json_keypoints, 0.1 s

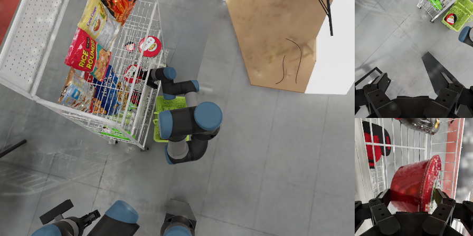R 468 -549 -433, 76 1 -64, 64 1 76, 73. L 330 246 296, 0 0 -100, -68 -74 0, 85. Camera 61 18 1297, 5 -20 -98, -97 -25 0
{"right": {"points": [376.4, -550.8, -356.1, 438.3, -549.7, -468.9, 498.0, -548.7, -397.9]}, "left": {"points": [330.4, 246.0, 416.0, 294.6, 207.1, 296.1, 365.7, 284.4, 295.8]}}

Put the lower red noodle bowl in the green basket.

{"right": {"points": [325.1, -556.6, -351.5, 389.0, -554.0, -460.2, 440.5, -551.7, -402.2]}, "left": {"points": [330.3, 246.0, 415.9, 294.6, 207.1, 296.1, 365.7, 284.4, 295.8]}}
